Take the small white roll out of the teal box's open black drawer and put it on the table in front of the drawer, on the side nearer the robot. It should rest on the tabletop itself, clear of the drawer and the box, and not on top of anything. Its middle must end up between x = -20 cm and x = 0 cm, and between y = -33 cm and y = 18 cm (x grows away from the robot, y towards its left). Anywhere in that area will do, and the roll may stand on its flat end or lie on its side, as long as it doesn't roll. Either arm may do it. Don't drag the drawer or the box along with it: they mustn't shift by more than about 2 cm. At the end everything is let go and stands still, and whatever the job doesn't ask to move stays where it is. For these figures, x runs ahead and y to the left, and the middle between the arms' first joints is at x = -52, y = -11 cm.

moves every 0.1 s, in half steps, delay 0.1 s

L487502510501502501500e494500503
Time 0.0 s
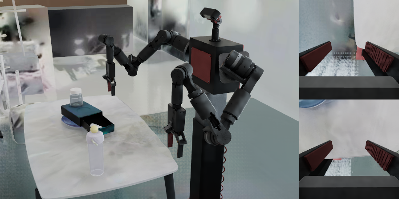C520 R438687789500600500467500594087e473655829 L526685581499600502464498593087e571658570

L455510537507510504500e479502516
L414516573513520507500e459502533
L378520610517526511500e440500550
L348520640517532517500e426494564
L329516663516538521500e417486576
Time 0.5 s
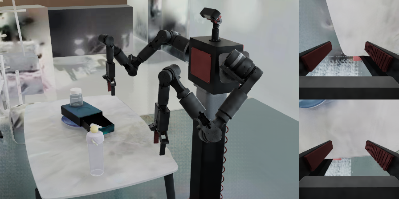C520 R438687789500600500467500594087e473655829 L500689602491599513483485597086e560656579

L323510680511542523500e410478586
L323502688507544527500e412468593
L330494689502544530500e419460597
L346488682497542531500e427454597
L363480668493540533500e439452594
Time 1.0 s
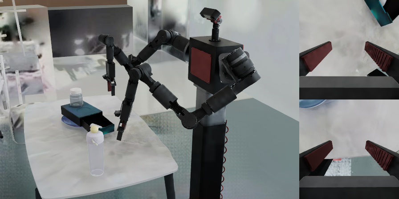C520 R438687789500600500467500594087e473655829 L454690649474593524527483595086e540649601

L384474647489536531500e451452584
L409474621487530527500e461456571
L436476588490522521500e475466554
L464484554496512513500e486480531
L489492523499506504500e496492513
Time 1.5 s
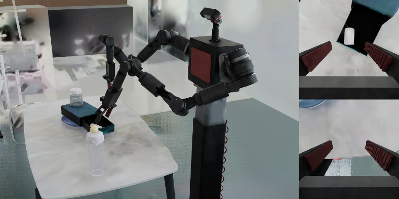C520 R438687789500600500467500594087e473655829 L432685676460588524550500586086e531640617

L500498506
hold
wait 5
L500510503500500500468
L499518504500500500468
L500524506500502500477
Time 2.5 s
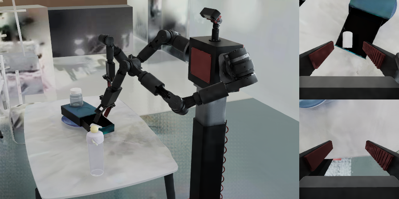C520 R438687789500600500467500594087e473655829 L431686677460588524552500586058e530639618

L500524503
L497522503501502499506e500498489
L496520504e499494490
L493520501
L492520503
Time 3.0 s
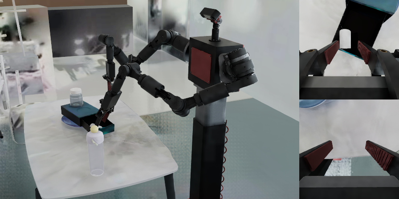C520 R438687789500600500467500594087e473655829 L431691679461588526553499585054e531640618

L493520504
L492518506
L492518506
L492518506e496492496
L492518506e497492494
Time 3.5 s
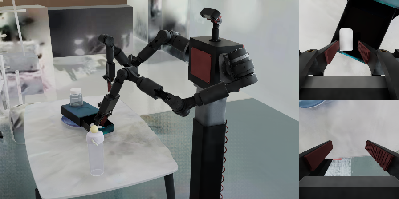C520 R438687789500600500467500594087e473655829 L429697681461588526554499584054e531640619

L493518504
L493516501
L494514503
L497506503500500500460
L499500501500500500460
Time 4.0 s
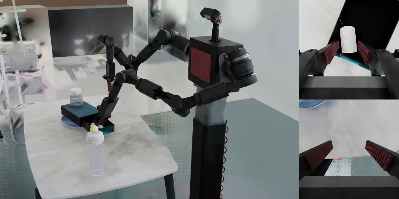C520 R438687789500600500467500594087e473655829 L427700680461588525553499585042e530639619

L500500500500500500460
L500500500500500500463
L500500500500500500463
L500500500500500500463
L499484501
L499468504
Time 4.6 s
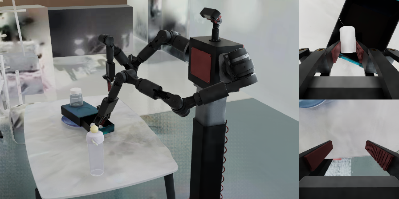C520 R438687789500600500467500594087e473655829 L427699681461588525553499585037e530637619

L497444503
L499424501e479458487
L511420500e484466479
L524424496
L549434498
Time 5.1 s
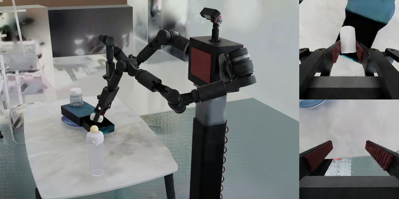C520 R438687789500600500467500594087e473655829 L430682682461589525553499585037e527632617

L566442501
L576446499
L582446499
L548468500
L511492500
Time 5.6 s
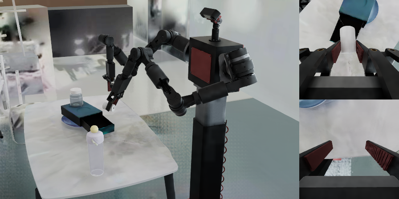C520 R438687789500600500467500594087e473655829 L447668682461588526554499584037e529635612

hold
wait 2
L510516496497498500490e507512496
L541562487494498497490e525540480
L583610481494500494490e551572463
L617638478493500490490e572590453
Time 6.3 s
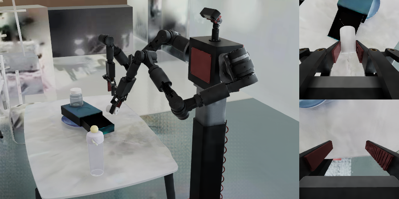C520 R438687789500600500467500594087e473655829 L456680680462590523552500585037e534641608

L637638483494502489490e582586454
L633614490497504489490e577572458
L593572494499502493490e554544474
L540530497e523518489
L508506500
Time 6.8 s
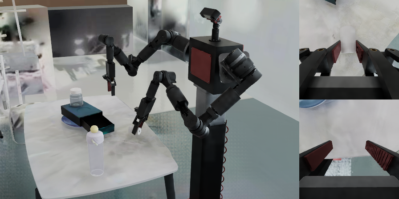C520 R438687789500600500467500594087e473655829 L482704678469593520554499584037e548657600

hold
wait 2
L500510500
L500522500
L500526500
L501526499
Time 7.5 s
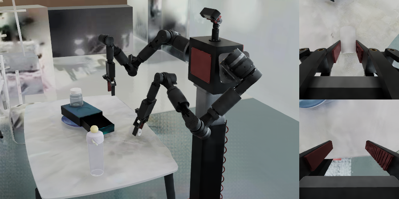C520 R438687789500600500467500594087e473655829 L481706678468592521553499585037e550658599

L501522499
L500520500
L500512500500500500518
L501504499500500500518
L501500499500500500517
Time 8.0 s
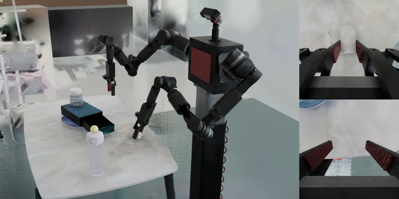C520 R438687789500600500467500594087e473655829 L481710678468593521553499585048e552659599

L500500500500500500507
hold
hold
hold
L501482499500500500516
L504464499500500500516
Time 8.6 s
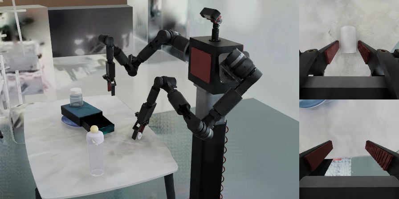C520 R438687789500600500467500594087e473655829 L482710677468593521553499585058e551658599

L514432491500500500527
L525408483500500500518
L525406483500502500512
L524416484
L511452491
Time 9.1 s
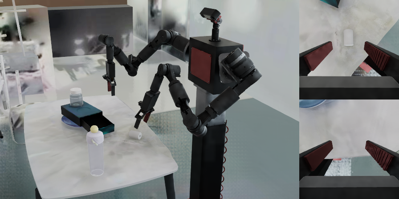C520 R438687789500600500467500594087e473655829 L488689674469593520553499585084e546654599

L501484499
hold
hold
hold
hold
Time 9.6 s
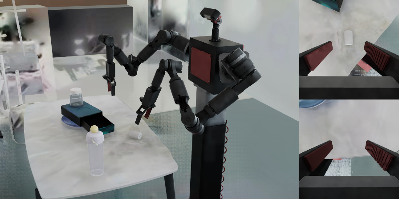C520 R438687789500600500467500594087e473655829 L488687674469593521554499584084e544652599

hold
hold
hold
hold
hold
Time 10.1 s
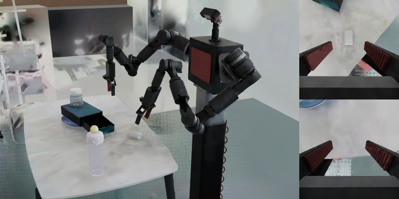C520 R438687789500600500467500594087e473655829 L488687674469593521554499584084e544652599

hold
hold
hold
hold
hold
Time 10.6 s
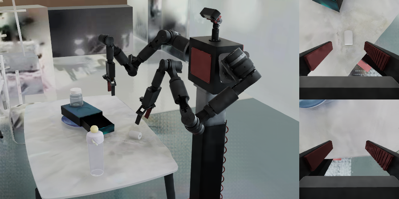C520 R438687789500600500467500594087e473655829 L488687674469593521554499584084e544652599

done
